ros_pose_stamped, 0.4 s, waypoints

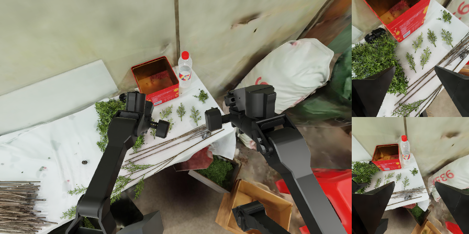R 354 -235 277, 74 -3 -67, -3 -100 1, 86. L 432 29 140, 39 -24 -89, -54 -84 -1, 86. Camera 149 -3 769, 40 -11 -91, -28 -96 0
right_pose: {position: {x: 0.3545, y: -0.2354, z: 0.2765}, orientation: {x: 0.914, y: -0.010, z: 0.405, w: 0.010}}
right_gripper: {position: 0.0860}
left_pose: {position: {x: 0.4317, y: 0.0293, z: 0.1401}, orientation: {x: 0.933, y: -0.273, z: 0.229, w: 0.060}}
left_gripper: {position: 0.0859}

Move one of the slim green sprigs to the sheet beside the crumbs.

right_pose: {position: {x: 0.3544, y: -0.2354, z: 0.2767}, orientation: {x: 0.914, y: -0.010, z: 0.405, w: 0.010}}
left_pose: {position: {x: 0.4223, y: -0.0328, z: 0.0800}, orientation: {x: 0.920, y: -0.346, z: 0.173, w: 0.067}}
left_gripper: {position: 0.0860}
